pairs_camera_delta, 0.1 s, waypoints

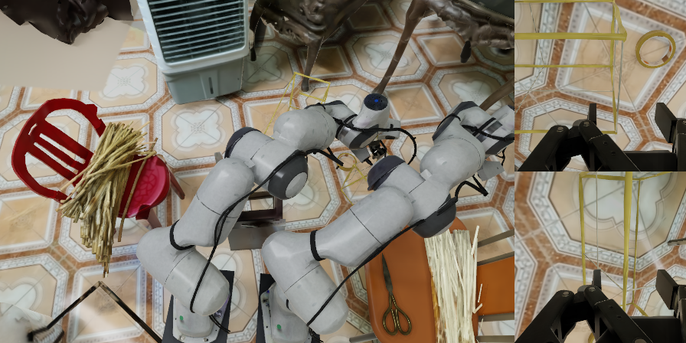R 670 43 1168, -29 64 71, -82 21 -53, 58. L 442 -81 1234, 27 38 89, -48 -75 46, 61. Camera 1311, 1 -50 -87

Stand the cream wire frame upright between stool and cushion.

R: position x=-8 y=+16 z=+17 rotation rx=+0.2 ry=-0.4 rz=-0.1 grip=-7 | L: position x=+6 y=+10 z=+21 rotation rx=+0.2 ry=+0.1 rz=+0.0 grip=-11
